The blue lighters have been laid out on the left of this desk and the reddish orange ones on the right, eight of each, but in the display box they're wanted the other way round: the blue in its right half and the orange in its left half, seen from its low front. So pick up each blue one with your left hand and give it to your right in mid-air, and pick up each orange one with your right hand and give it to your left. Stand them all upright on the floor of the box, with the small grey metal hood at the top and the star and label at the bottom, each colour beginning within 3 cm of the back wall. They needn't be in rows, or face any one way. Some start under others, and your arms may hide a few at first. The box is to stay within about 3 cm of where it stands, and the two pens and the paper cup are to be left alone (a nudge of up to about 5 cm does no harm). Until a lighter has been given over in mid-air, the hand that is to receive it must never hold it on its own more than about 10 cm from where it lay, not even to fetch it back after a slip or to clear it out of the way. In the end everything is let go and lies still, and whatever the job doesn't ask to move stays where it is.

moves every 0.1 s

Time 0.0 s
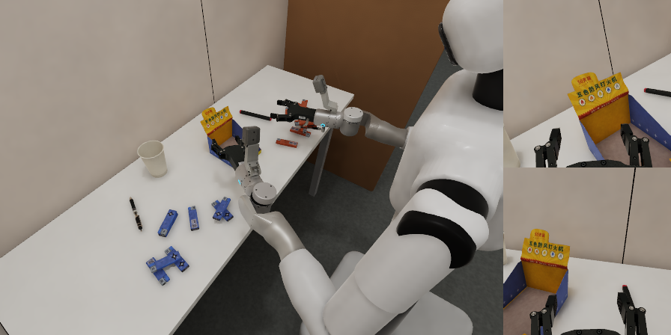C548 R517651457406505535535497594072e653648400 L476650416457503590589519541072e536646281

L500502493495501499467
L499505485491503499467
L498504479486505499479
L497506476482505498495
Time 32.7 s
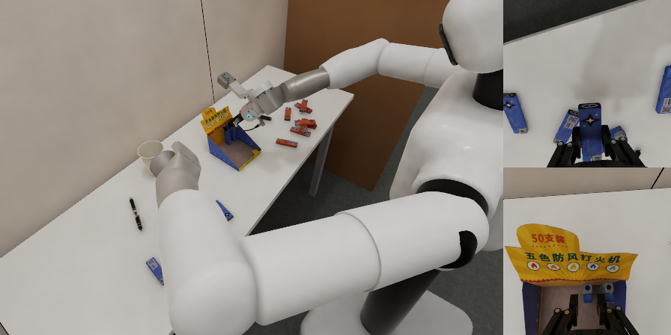C548 R475663447449575543564500577025e586594437 L456669346492599515426505433025e490569273

R502475495498497501507 L518487529509504505490
R504476493496495501500e513494513 L518488529509504505490
R505477492494491501500e518495516 L518488529510505505490e502506492
R506477490492489501500 L518488529510505505490e502507492
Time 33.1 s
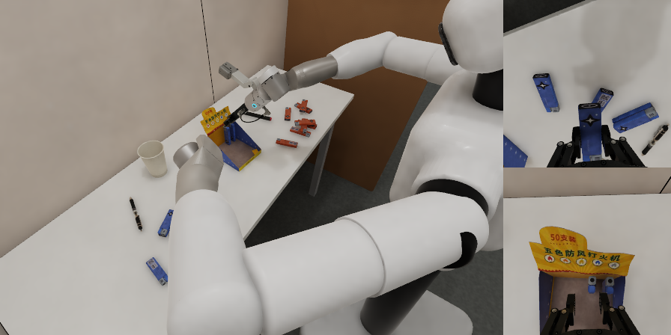C548 R477655444445577532556505583029e591591442 L463664358486595529421507439025e491570270

R507478489490487501500 L519489528509504504490
R506477488490485501500 L519489528509504505490
R507478490490486501500 L518489528509504505490
R507478489489486501500 L520489527509504504490
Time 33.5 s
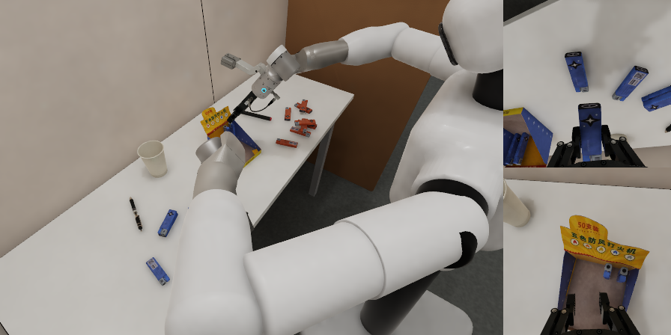C548 R481647438440580507537519591029e599587448 L470660369482589541418510444025e491571270

R508479489489486501500 L519489528509505505490
R508479489490486501500 L519488528509505505490
R508480490490486501500 L519487528508504504490
R508480490490486501500 L519487528508504505490
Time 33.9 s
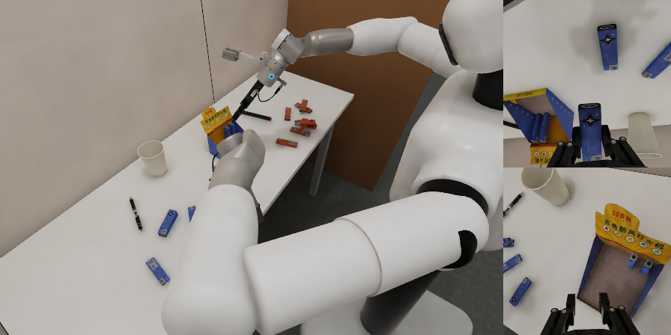C548 R485641432441579481516534593029e604584451 L477656380478582553414510449025e491571272

R508481490490486501500 L519485528509505505490e497506506
R508481489490486501500 L520485527509505504490e498507505
R509482489490486501500 L518484527509504505490
R509482489490487501500 L519483526509505505490
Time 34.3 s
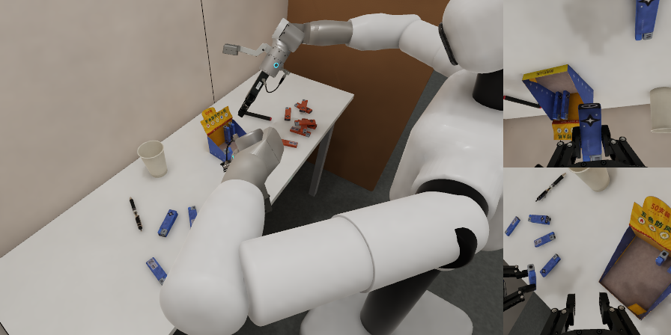C548 R489634426447574457495548588029e604583451 L484649391476573564411510456025e489573275

R509483487490487501500 L518482525509505504490
R508486488491488500500 L516483523508504504490
R506493493494493499500e493484497 L511489516505503503490
R505496495497495499500e496483498 L510491513503502502490
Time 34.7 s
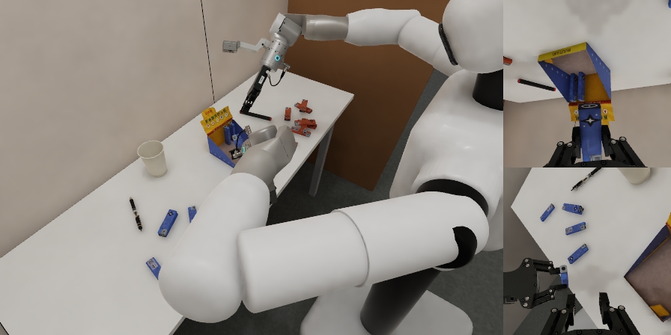C548 R492628421454567441482558580029e602579450 L489644399476566571409509461025e489573278

R506497496499495499500 L508490513503501502490
R505496495498496500500 L509490512503502501490
R504497496498497500500 L507492510502502501490
R504498497 L505493508
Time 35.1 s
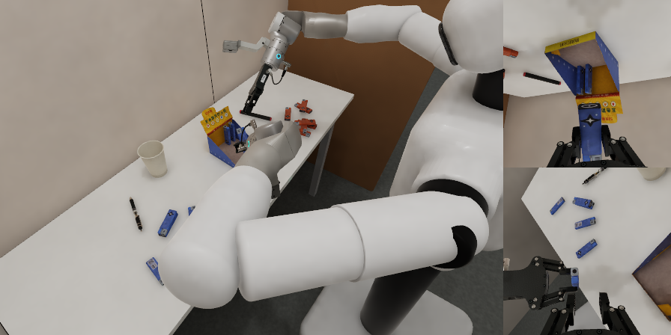C548 R494627419457565437478560577029e602577450 L492642403476564573408509462025e488573281

R502499499e499488499 L503495505502501501490
R503498497499499500500e499486499 L502495505
R505499498 L503495505
R505498496500498499500 L504494507
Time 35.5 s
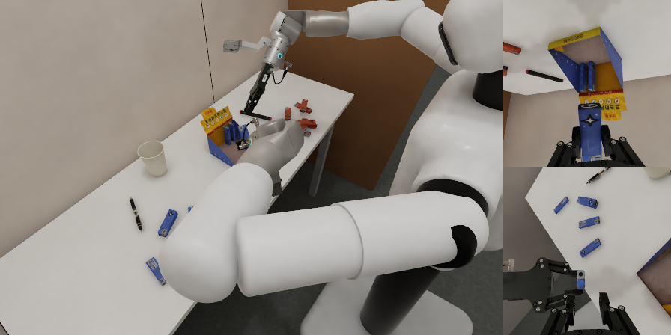C548 R495625417458564435476561576029e602573450 L494641404476563574408509463025e488573282

R504497496 L503494507502500501490
R503498497500499499500 L501495505e499504501
R502500499 L501497502
Re499493499 L501498501
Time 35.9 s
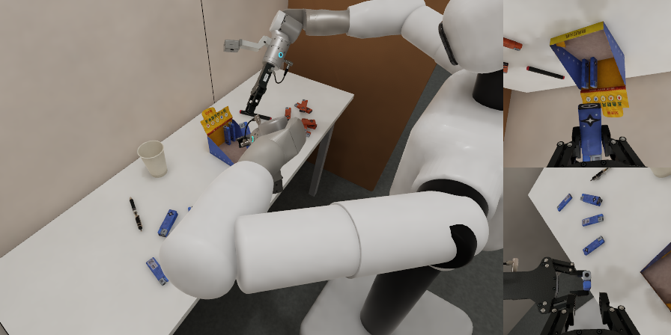C548 R496625416459564435476562575029e602573450 L494639406476561575408509463025e487573283

Re499493499 L500498501
hold
L500498501
hold
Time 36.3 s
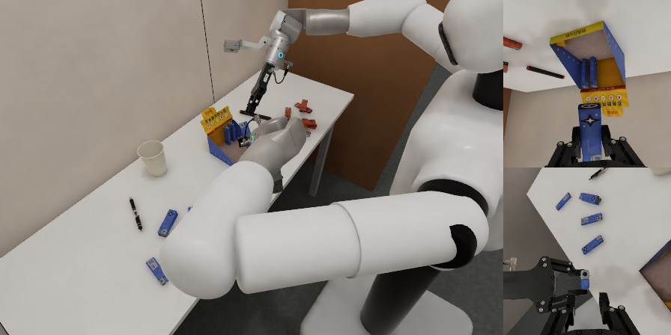C548 R496625416460564435476561575029e602571449 L494639406476561575408509463025e487573283

hold
hold
hold
hold
hold
